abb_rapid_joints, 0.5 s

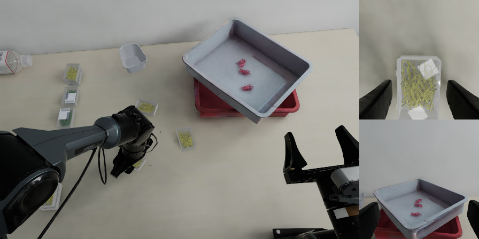R joints 2 1 1 2 2 -2, 189 -295 259, 100 3 3, 3 -100 0, 100. L joints -37 119 -68 13 47 -104, 281 90 22, 9 15 -98, 79 -61 -2, 59. Camera -3 -4 721, 49 -6 -87, -11 -99 1
T_ROB_R: MoveAbsJ [2.1,0.7,0.7,2.1,2.3,-1.8], vmax, fine, tool0;
T_ROB_R: g_MoveTo 99.8;
T_ROB_L: MoveAbsJ [-37.3,118.6,-67.7,12.6,47.0,-104.2], vmax, fine, tool0;
T_ROB_L: g_MoveTo 59.2;

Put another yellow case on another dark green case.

T_ROB_L: MoveAbsJ [-37.2,118.7,-66.8,12.4,45.8,-104.1], vmax, fine, tool0;
T_ROB_L: g_MoveTo 50.6;
